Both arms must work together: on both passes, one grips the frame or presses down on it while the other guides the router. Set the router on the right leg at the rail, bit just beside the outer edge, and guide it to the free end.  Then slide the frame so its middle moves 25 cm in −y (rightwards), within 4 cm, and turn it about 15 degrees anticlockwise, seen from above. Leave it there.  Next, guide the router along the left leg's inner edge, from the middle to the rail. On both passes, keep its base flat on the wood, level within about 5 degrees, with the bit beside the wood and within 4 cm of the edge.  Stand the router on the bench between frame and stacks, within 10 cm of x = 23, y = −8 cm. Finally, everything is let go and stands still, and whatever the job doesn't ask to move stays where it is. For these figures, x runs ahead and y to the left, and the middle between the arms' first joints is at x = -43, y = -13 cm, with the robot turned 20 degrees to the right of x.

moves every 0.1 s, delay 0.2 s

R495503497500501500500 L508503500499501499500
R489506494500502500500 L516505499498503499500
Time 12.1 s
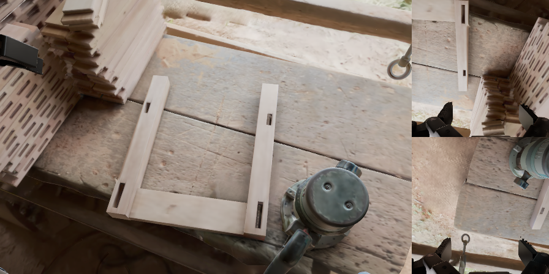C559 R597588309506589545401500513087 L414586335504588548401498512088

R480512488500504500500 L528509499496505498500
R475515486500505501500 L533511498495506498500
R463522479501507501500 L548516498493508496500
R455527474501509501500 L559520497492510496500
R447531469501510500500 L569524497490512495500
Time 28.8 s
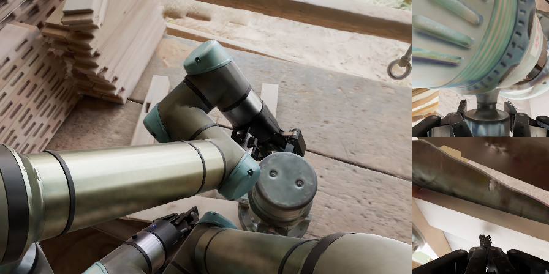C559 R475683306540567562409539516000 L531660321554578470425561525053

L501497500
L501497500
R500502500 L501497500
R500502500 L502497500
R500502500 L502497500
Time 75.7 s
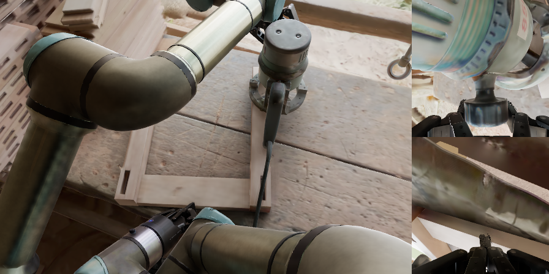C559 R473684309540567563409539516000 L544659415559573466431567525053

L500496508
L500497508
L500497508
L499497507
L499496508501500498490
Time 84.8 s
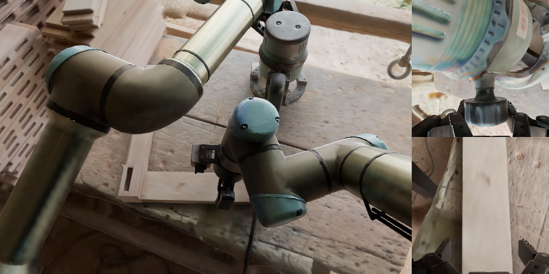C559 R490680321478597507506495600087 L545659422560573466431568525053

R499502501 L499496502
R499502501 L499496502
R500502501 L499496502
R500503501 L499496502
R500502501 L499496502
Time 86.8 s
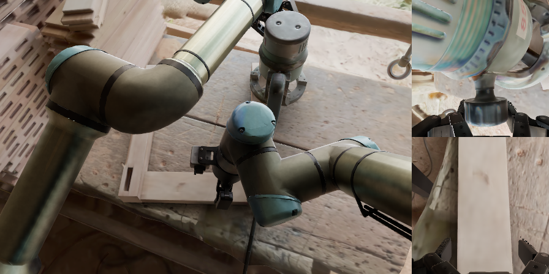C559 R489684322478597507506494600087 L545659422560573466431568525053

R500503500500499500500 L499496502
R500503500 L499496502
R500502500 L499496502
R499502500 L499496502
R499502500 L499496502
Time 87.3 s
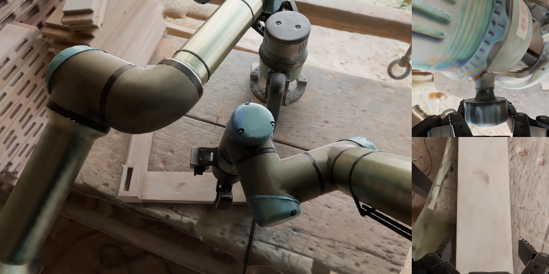C559 R489686322478597507505494600087 L545659422560573466431568525053

R499503500 L499496502
R499503500 L499497502
R499503500 L499496502
R499503500 L499496502
R499503500 L499496502
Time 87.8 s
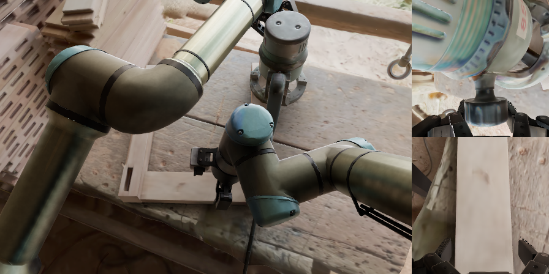C559 R489687323478597507505494600087 L545659422560573466431568525053

R499503499 L499496502
R499503500 L499496502
R500503499 L499496502
R500502499 L499496502
R500502499 L499497502
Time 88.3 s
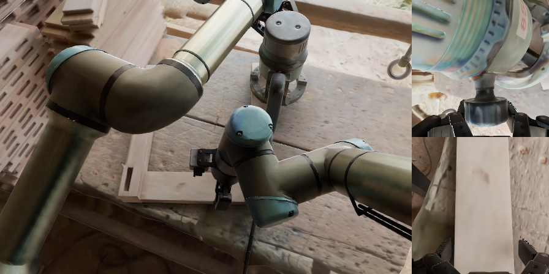C559 R489688323478597507505494600087 L545659422560573466431568525053

R499502500 L499497502
R499503500 L499496502
R499503500 L499496502
R499503500 L499496502
R499503500 L499496502
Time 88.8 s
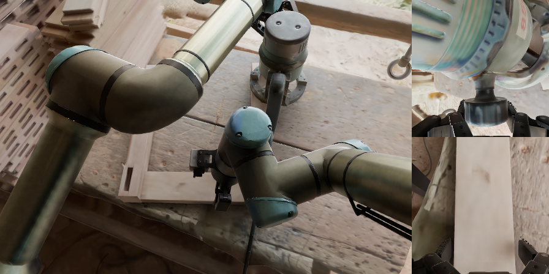C559 R488689323478597507505494600087 L545659422560573466431568525053

R499503499 L499496502
R499503500 L499496502
R499503499 L499496502
R500503499 L499497502
R500502500 L499496502
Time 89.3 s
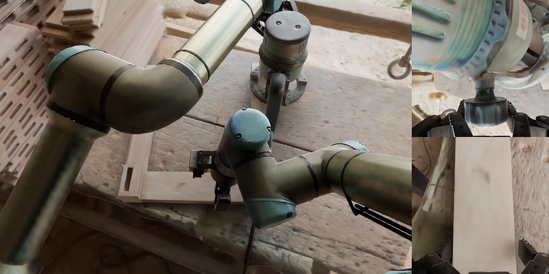C559 R488690323478597507505495600087 L545659422560573466431568525053

R500503500 L499496502
R499503500 L499496502
R499503500 L499497502
R499502500 L499496502
R500502500 L499496502
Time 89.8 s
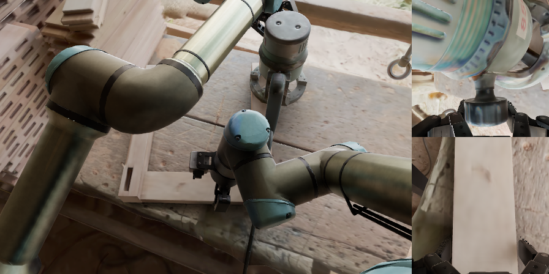C559 R488691323478597507505495600087 L545659422560573466431568525053

R500502500 L499496502
L499497502
L499496502
L499496502
L499496502
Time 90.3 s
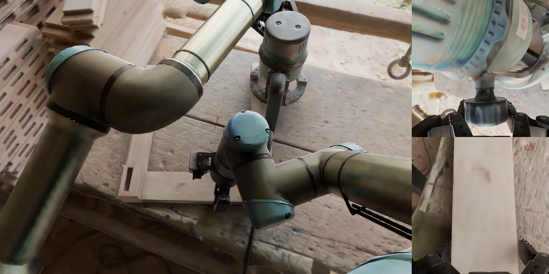C559 R488692323478597507505494600087 L545659422560573466431568525053

L499496502
L499497502
L499497502
L499496502
R500500499500500500460 L499496502
R500500499500500500460 L499496502
R500500500500500500460 L499496502
R500500500500500500460 L499497502
R500500500500500500460 L499497502
R500500500500500500460 L499496502
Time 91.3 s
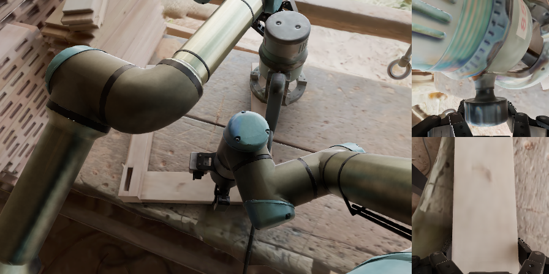C559 R488692323478597506505495600079 L545659422560573466431568525053

L499496502
L499497502
L499497502
L499496502
L499496502
L499497502
L499497502
L499496502
L499496502
L499497502
L499497502
L499496502
R500498500 L499496502
R500497500499500500490 L499497502
R499497499 L499497501
R498497498 L500497499
R497498497 L500497497
R497498496 L501497496
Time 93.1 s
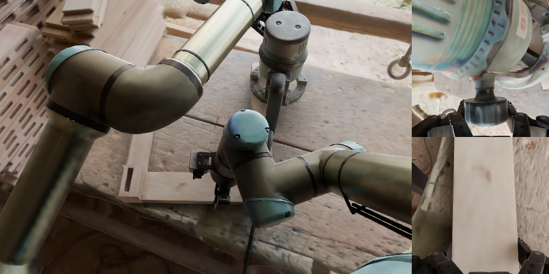C559 R488692322479598505505496600079 L545659422560573467432568525053

R497498495500501501490 L502497493500501500490
R497498494500502501490 L503497491
R496498493 L504497489500502500490
R497498493 L504497489
R497498492501501500490 L504498489500502500490
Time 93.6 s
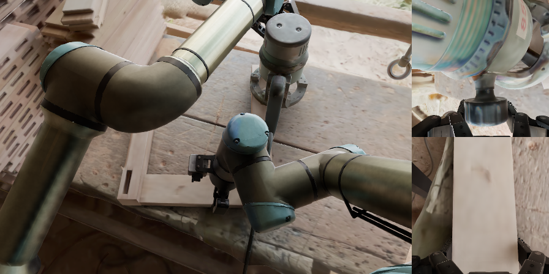C559 R487692320478597505507496600079 L545658419560573466432568526053

R497498492501502500490 L503498489
R496498493 L503498489500502500490
R497498493 L503498489
R500500500 L500500500
R500500500 L500500500
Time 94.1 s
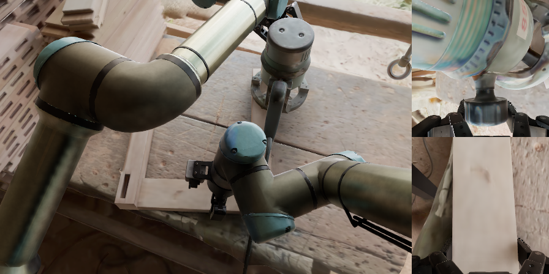C559 R486692317479597506509496600079 L546658415559573465433568528053

hold
L498498505
R502496498 L498498505
R502496498 L499499504
R502496498 L499498499
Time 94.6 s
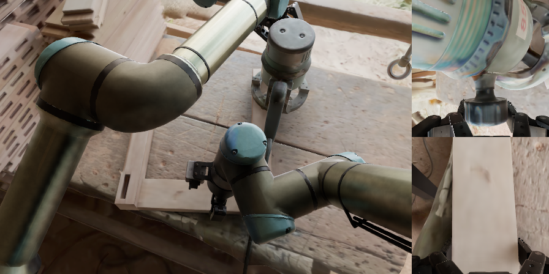C559 R486692317479597507509495599080 L546658415558573464432568528053

R499497502 L499498499
R501495506 L499498499
R502495513
R502492512
R502495511
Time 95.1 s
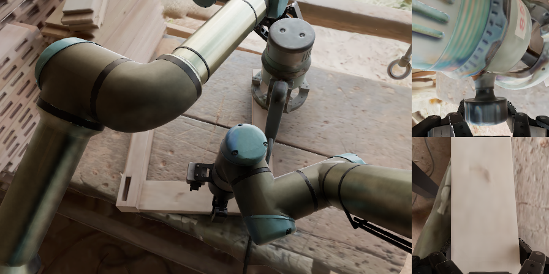C559 R487692316479598505509497600080 L546658415559573465433568528053

R501493512
R502493512
R501493513
R501495509
R501494510
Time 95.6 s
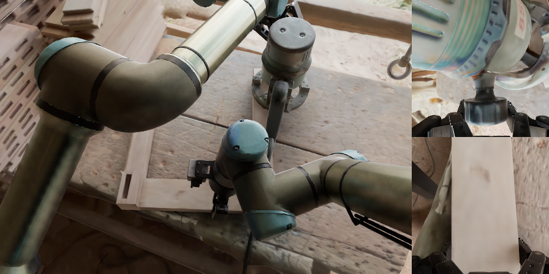C559 R487693317479598505509497600080 L546658415559573465432568528053

R501495508
R501494509
R501494508
R501494509
R501494508
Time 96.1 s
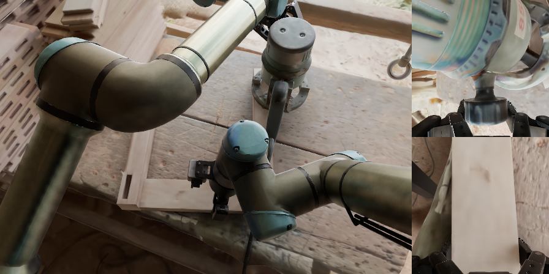C559 R487693317479598505509496600080 L546657415559573465433568528053

R500495508
R501494508
R501494508
R501495508
R501495508
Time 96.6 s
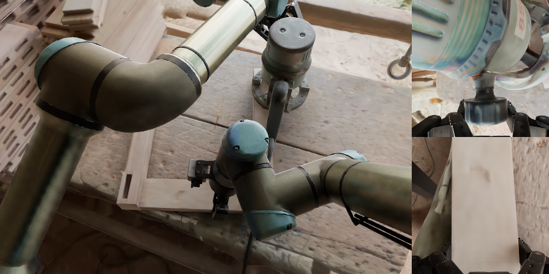C559 R487692317479598505509497600079 L546657415559573465433568528053

R500495508
R500495508
R500495508
R500495507
R500495507
R500495507
R501495508
R501495508
R500495507
R500495507
R500495507
R500495507
R500495507
R500495507
R500495507
R500495507
R500495507
R500495507 L500501498
R500494506 L500501498
R500494506 L500501497
R499494505 L500502497
R499494504 L500502496
R498494503 L500502496
R498494502 L500502495
R498495501 L500502495500501500490
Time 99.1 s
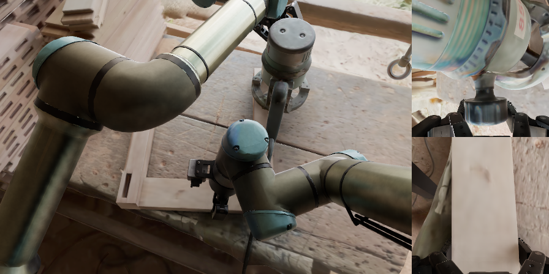C559 R487692317479598505509497600079 L546657415559573465433568528053

R500500500500500500490 L500500500
R500500500 L500500500
R500499500 L500501502
hold
hold
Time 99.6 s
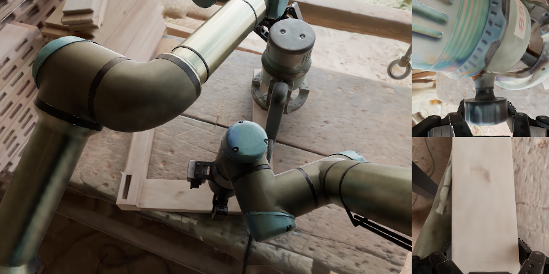C559 R487692317479598505509497600079 L546658414559573464433568529053

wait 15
L500499500
R500498500
R499498500 L500499498
R499497499 L499499497
R498497499 L499499496
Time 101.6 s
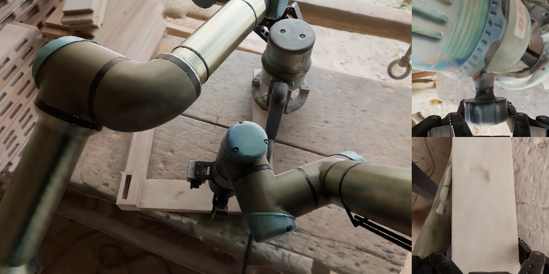C559 R487692317479598505509497600079 L546658414559573464433568529053

R499496500 L500500496
R498496499 L500500495
R498497499 L500500495
R497497499 L500501494
R497497499 L501500495
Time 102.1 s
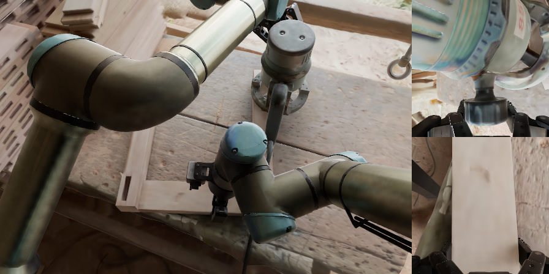C559 R487692315479598504509497600079 L545657413559573465433568529053

R497497498501501500490 L501500494
R497497498 L501500494
R497497499 L500500494
R497497499 L500500494
R497497498 L500500494500501500490
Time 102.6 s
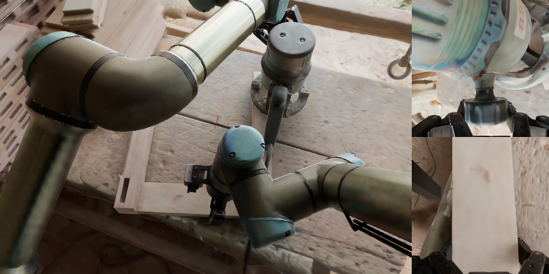C559 R486692314480598505510497599079 L545658411559573465433568529053

R497497498500501501490 L501500493
R497497498 L501500494
R497498498 L500500494
R497498498 L500500494
R497498498 L500500494499501500490
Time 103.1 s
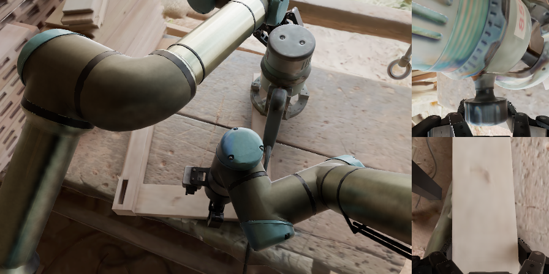C559 R485692312479598504510498599079 L545658409559573465433568530053

R497498498501501500490 L500500494
R497498497 L501500494
R497498497 L501500494
R498498497 L501500494
R497498497 L500499494500501500490
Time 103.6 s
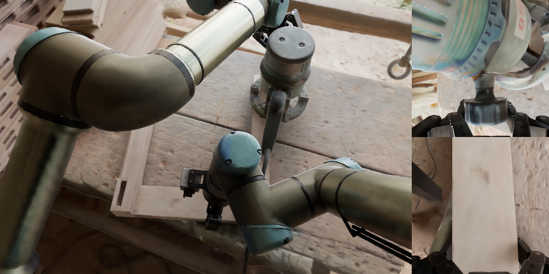C559 R484692311479598505511497599079 L545658407558573464434568530053

R497498497 L501500494
R497498497500501500490 L501500494
R497498497 L500500494
R497498497 L500500494
R498498498 L500500495500501500490
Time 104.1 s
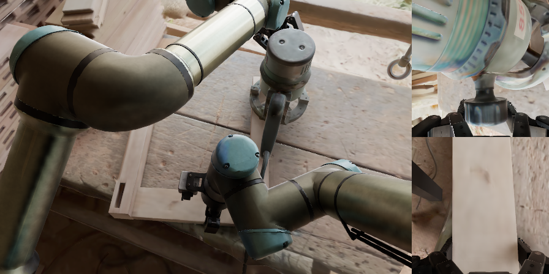C559 R483692309480598505512497599079 L545658405558573463434568531053

R498499498 L501500496
R498499498 L500500496
R498499498 L500500496
R498499498501501501490 L500500495
R498499498 L500501495
